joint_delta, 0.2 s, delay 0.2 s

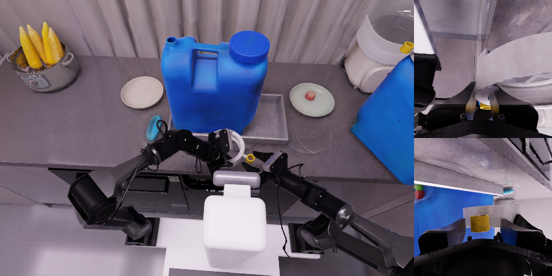R joints 39 52 -17 -42 -16 41, 203 -84 135, 63 71 -31, -74 67 4, 53. L joints -41 81 -59 -39 47 62, 193 -7 136, 8 -67 -74, 99 11 1, 16. Camera -155 43 857, 52 3 -85, 4 -100 -1

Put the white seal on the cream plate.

R505489486428519560500 L501501498499512507485
